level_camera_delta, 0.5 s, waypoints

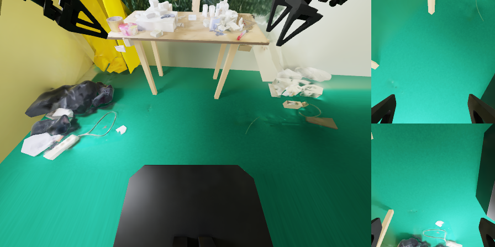R 276 139 398, -11 99 1, -11 -1 -99, 99. L -245 118 378, 53 76 37, 58 0 -81, 74. Base. Camera 277, 0 87 50, 100 0 0

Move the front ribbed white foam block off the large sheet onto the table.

R500500500498500501500 L500501500501501500499 B525500500
